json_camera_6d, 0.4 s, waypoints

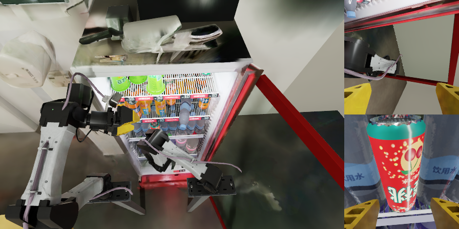R -102 136 1129, 0 -68 74, 100 0 1, 60. L -132 29 607, 91 11 41, 42 -40 -82, 75. Camera 852, 0 -54 -84
{"right": {"position": [-0.102, 0.136, 1.129], "rotation": [0.004, -0.736, -0.677, 1.000, 0.000, 0.005], "gripper": 0.060}, "left": {"position": [-0.132, 0.029, 0.607], "rotation": [-0.077, -0.911, 0.404, 0.417, -0.398, -0.817], "gripper": 0.075}}

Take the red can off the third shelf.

{"right": {"position": [-0.108, 0.104, 1.157], "rotation": [-0.018, -0.742, -0.671, 0.999, -0.045, 0.023], "gripper": 0.059}, "left": {"position": [-0.132, 0.029, 0.607], "rotation": [-0.077, -0.911, 0.404, 0.416, -0.398, -0.818], "gripper": 0.075}}
